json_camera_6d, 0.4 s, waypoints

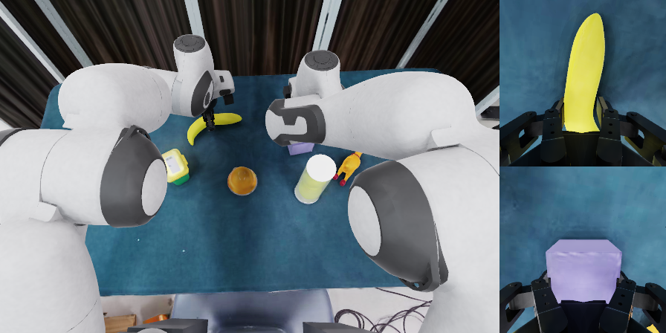R 152 -89 935, 2 39 92, 98 -20 7, 60. L -128 -145 990, 2 40 92, 25 89 -39, 36. Camera 871, -2 -40 -92
{"right": {"position": [0.152, -0.089, 0.935], "rotation": [-0.205, -0.898, 0.389, 0.979, -0.195, 0.066], "gripper": 0.060}, "left": {"position": [-0.128, -0.145, 0.990], "rotation": [0.969, -0.231, 0.084, 0.246, 0.888, -0.388], "gripper": 0.036}}

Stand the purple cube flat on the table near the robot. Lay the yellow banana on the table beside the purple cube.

{"right": {"position": [0.107, -0.077, 0.866], "rotation": [-0.198, -0.897, 0.396, 0.980, -0.189, 0.061], "gripper": 0.020}, "left": {"position": [-0.177, -0.151, 0.904], "rotation": [0.992, -0.120, 0.029, 0.122, 0.910, -0.397], "gripper": 0.000}}
